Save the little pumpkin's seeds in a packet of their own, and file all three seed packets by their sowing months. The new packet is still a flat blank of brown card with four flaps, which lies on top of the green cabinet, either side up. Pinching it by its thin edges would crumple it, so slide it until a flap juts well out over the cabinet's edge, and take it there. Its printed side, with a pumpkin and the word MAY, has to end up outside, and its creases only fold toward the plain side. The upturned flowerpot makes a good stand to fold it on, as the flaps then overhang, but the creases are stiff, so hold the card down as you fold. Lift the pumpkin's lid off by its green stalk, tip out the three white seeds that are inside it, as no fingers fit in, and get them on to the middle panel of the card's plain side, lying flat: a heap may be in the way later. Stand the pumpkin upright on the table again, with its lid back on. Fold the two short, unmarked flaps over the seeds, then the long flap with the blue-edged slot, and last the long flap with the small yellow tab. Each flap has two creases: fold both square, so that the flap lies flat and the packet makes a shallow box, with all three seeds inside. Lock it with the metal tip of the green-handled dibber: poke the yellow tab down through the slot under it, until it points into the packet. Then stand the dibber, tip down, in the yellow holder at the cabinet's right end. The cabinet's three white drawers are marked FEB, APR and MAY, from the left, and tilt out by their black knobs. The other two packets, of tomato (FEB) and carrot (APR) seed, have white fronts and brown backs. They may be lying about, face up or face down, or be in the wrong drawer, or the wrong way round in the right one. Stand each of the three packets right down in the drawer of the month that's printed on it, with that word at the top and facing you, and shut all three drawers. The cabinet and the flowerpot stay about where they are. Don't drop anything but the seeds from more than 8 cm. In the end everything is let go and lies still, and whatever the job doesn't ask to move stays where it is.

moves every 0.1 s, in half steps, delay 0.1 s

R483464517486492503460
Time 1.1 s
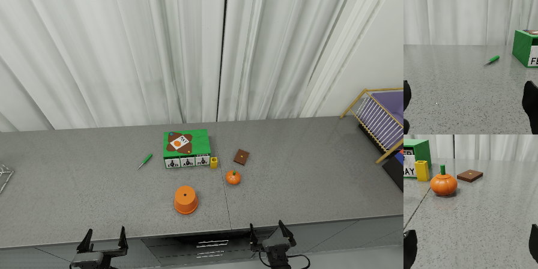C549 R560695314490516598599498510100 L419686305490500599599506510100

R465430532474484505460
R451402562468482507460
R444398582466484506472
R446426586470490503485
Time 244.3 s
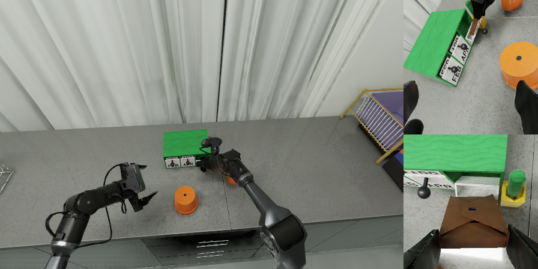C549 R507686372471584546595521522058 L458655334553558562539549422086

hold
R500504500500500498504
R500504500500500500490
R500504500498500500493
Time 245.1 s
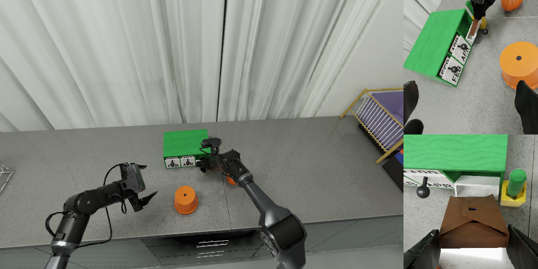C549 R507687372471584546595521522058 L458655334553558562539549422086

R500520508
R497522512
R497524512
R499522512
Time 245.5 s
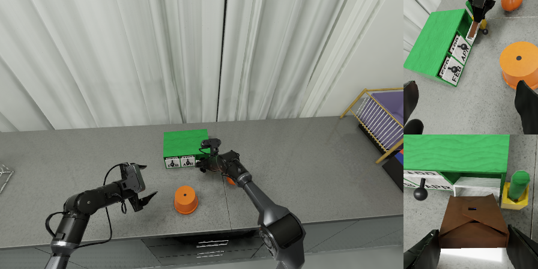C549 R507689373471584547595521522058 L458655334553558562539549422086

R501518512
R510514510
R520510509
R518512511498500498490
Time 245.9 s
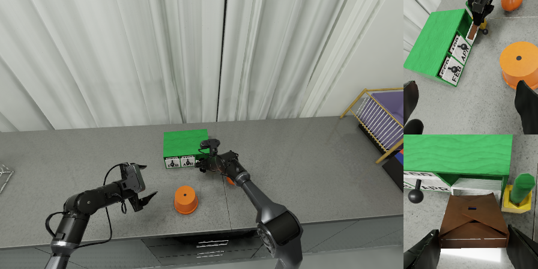C549 R506691374471584546595520523058 L458655334553558562539549422086

R512514511498502496490
R506512510500506494504
R502510508500508492500
R496512510503514486490
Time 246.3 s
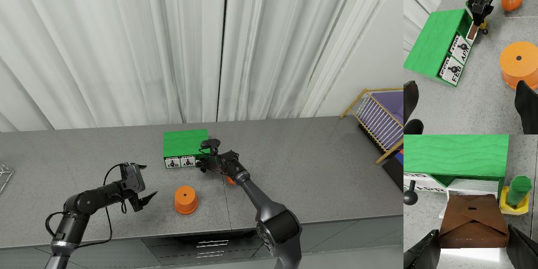C549 R507693375472584546595519523058 L458655334553558562539549422086

R491514514503516480490
R493512514505518480504
R500506510503512486500
R502502506504510490490
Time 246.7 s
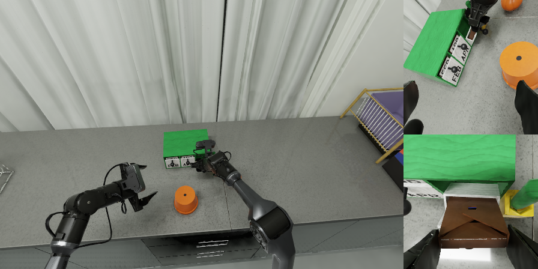C549 R505695377483585549598510516058 L458655334553558562539549422086

R498502506504508490490
R496504508505510488504
R496504508505510488500
R498502506504508490490
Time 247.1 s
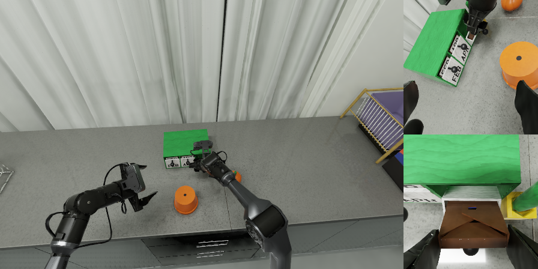C549 R504697378490585551599505512058 L458655334553558562539549422086

R500498504502506492490
R504496502502502494504
R504496502
R504496502502500496490
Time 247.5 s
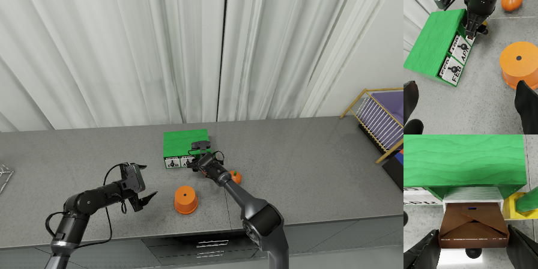C549 R503697378493585552600502510058 L458655334553558562539549422086

R504496502
R506496502502502498504
R504496502
R504496502502500500490
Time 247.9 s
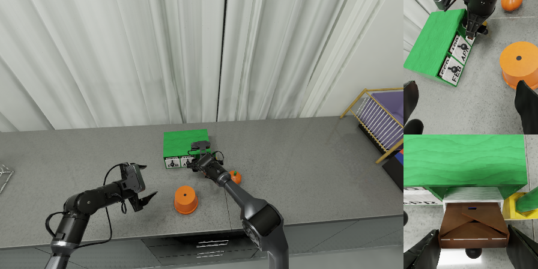C549 R503697378494585552600501510058 L458655334553558562539549422086

R504496502
R502496502500500500504
hold
R502496500500500500490
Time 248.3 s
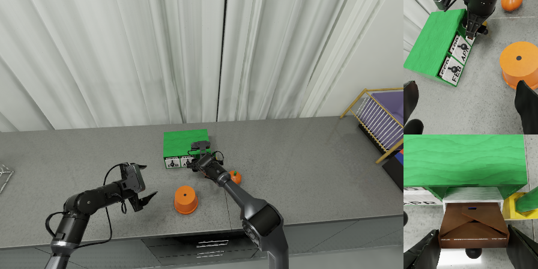C549 R503697378494585552600501509058 L458655334553558562539549422086

hold
R500498500500500500504
hold
R500498500500500500514
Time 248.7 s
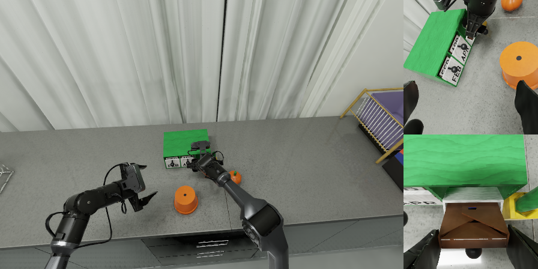C549 R503697378494585552600501509058 L458655335553558562539549422086

R502496500500500500511
R500496500502500500506
R498496504
R498496504
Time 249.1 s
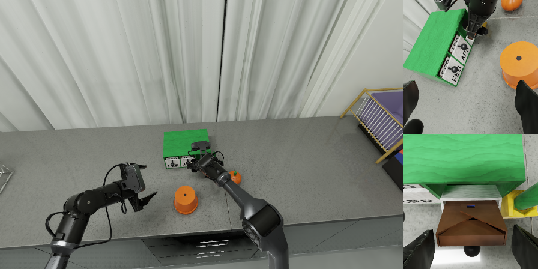C549 R503698378495585552600501509068 L458655335553558562539549422086

R498496502
R501470484
R504442466
R505450468
R507468478
R517486469506498500500
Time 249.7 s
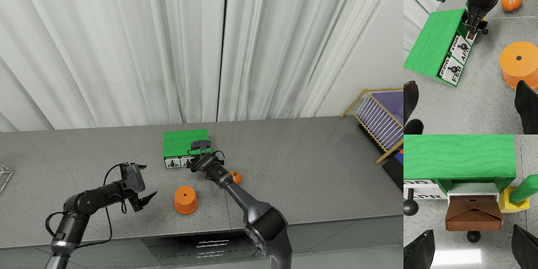C549 R503691375494585553600501510068 L458655335553558562539549422086

R534490453512496501500
R536494446522494503500
R530498449530492505500
R499522484532490505500
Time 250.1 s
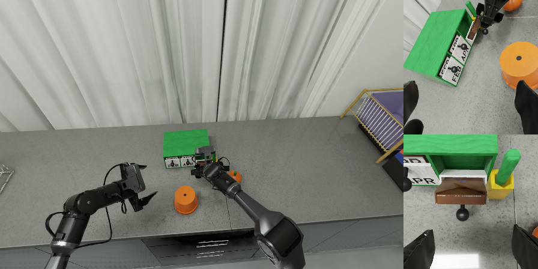C549 R508690367492581559599501512068 L458655335553558562539549422086

R471544515530490505500
R469538523520492505500
R463546530516492503500
R460556538514492501500
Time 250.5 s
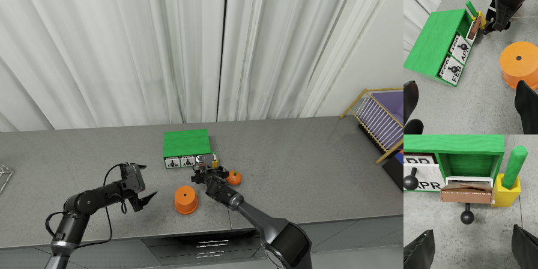C549 R506693368486570570599502517068 L458655335553558562539549422086

R471550529510496498500
R485536513
R495532520
R497540532
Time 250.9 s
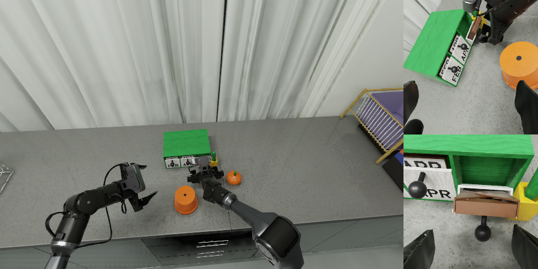C549 R501699372483565574598503520068 L458655335553558562539549422086

R499536530
R504514538
R504496540
R506490540
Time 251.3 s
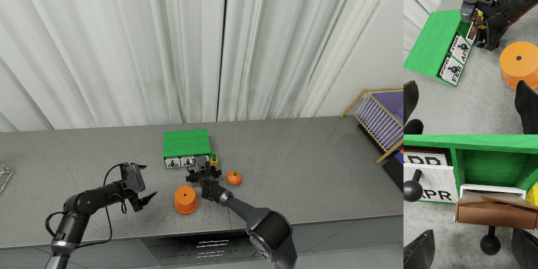C549 R499703376483566574598502521068 L458655335553558562539549422086

R506484546
R508476554
R510482540
R511488523
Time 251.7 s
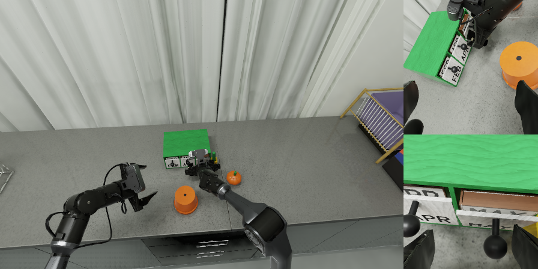C549 R498701383483566574598502521068 L458655335553558562539549422086

R512496511
R512496509
R512496509
R512496509
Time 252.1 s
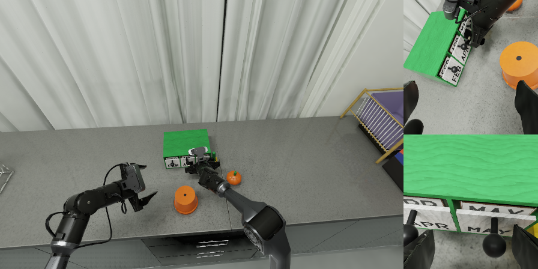C549 R498700384484566573598501521068 L458655335553558562539549422086

R510498506
R510498506
R508498506
R508498504
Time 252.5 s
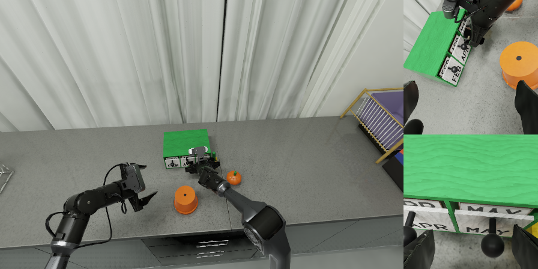C549 R498700384484566573598502520068 L458655335553558562539549422086

R506498504
R504500502
hold
hold
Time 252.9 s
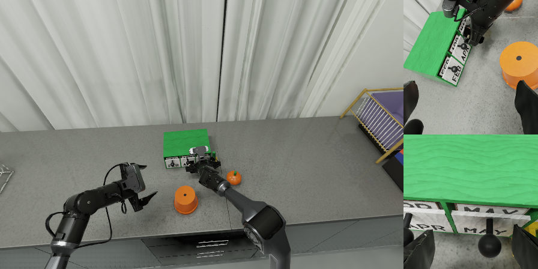C549 R499700385485566573598501519068 L458655335553558562539549422086

hold
R505472484
R508446466
R514426449502498502500
R513418435
R521440425500492504500
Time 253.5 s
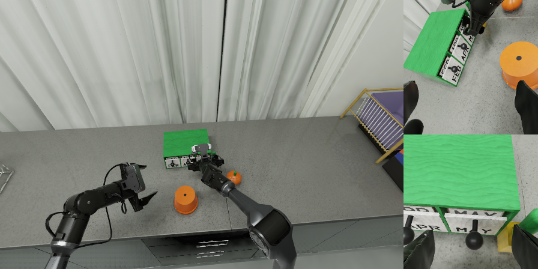C549 R503691382486565575598500518068 L458655335553558562539549422086

R529464423498488502500
R529482429498488502500
R516494451498490502500
R508496460500490504500
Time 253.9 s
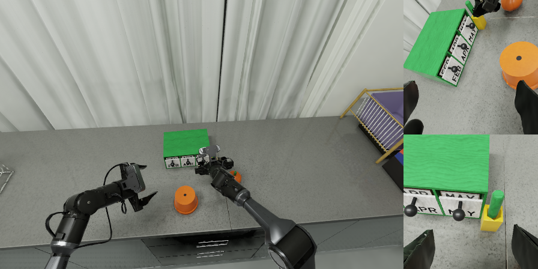C549 R510682372484564575598500521068 L458655335553558562539549422086

R504498462500490504500
R504500464500490504500
R499502468500492506500
R495504474498492506500
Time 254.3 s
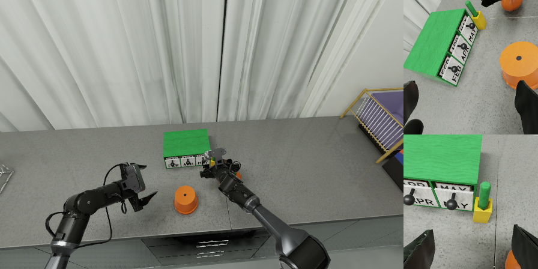C549 R515679368483563576597499523068 L458655335553558562539549422086

R493508478498492506500
R491508480498492504500
R489510479498492504500
R489510479498492504500
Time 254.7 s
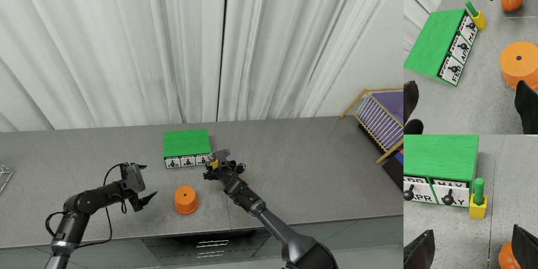C549 R518677365482562576597499524068 L458655335553558562539549422086

R487510481498492506500
R483514487498494506500
R478514491498494506500
R476516493496494506500
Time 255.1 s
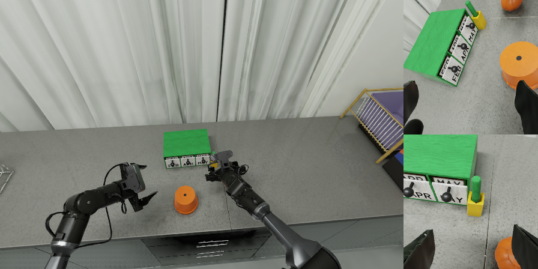C549 R519676364481562576597499525068 L458655335553558562539549422086

R476516493496494506500
R476516493498494504500
R476516493498494504500
R478514493498494504500
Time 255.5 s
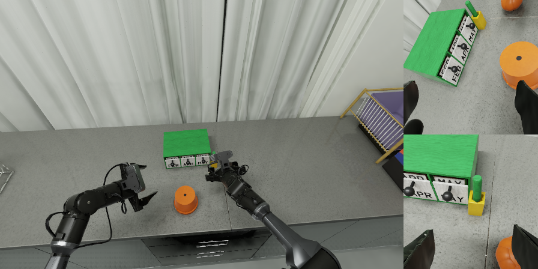C549 R519677363480562576597500526068 L458655335553558562539549422086

R484510495
R490508498
R494508500
R496506500
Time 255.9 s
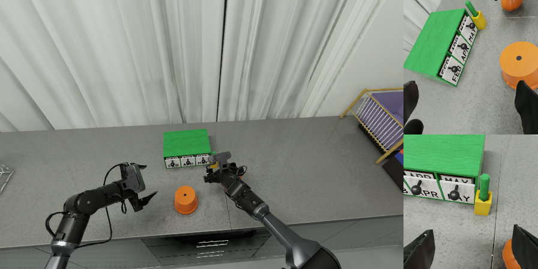C549 R517677363478562575596502527068 L458655335553558562539549422086

R498506500
R500504500
hold
hold
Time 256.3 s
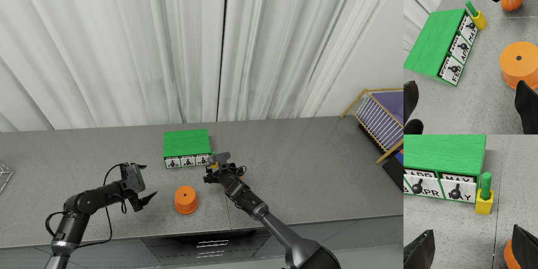C549 R516678363477562575596502528068 L458655335553558562539549422086

hold
hold
hold
hold
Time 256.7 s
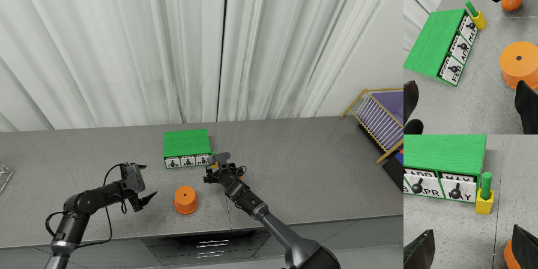C549 R516678362477562575596502528068 L458655335553558562539549422086

hold
hold
hold
hold
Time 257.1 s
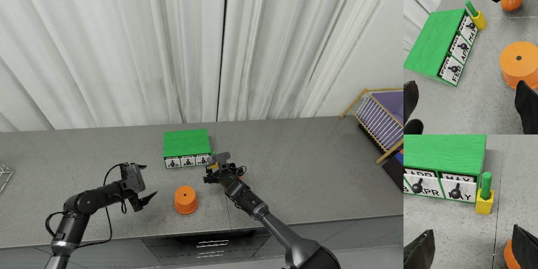C549 R516678362477562575596501528068 L458655335553558562539549422086

hold
hold
hold
hold
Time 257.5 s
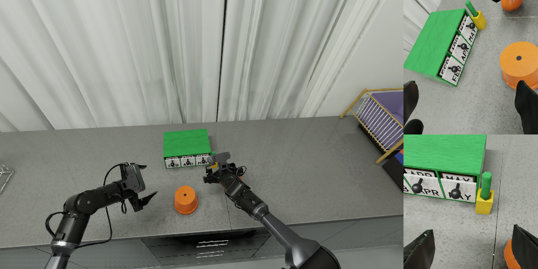C549 R516678362477562575596501528068 L458655335553558562539549422086

done
